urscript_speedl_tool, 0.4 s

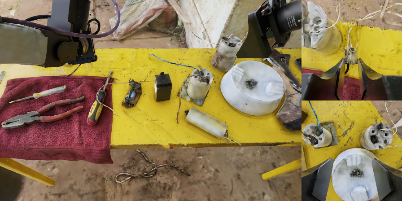R 252 328 383, -55 71 44, 63 1 77, 71. L -188 421 432, -17 60 78, 98 1 20, 24. Camera 479, 2 84 54, 100 -3 0

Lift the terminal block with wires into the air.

speedl(in_tool([0.000, 0.000, 0.000, 0.00, 0.00, 0.00]), a=5) # right
rq_move(46) # right
speedl(in_tool([-0.003, 0.033, -0.048, -0.61, 0.08, 0.34]), a=5) # left
rq_move(255) # left
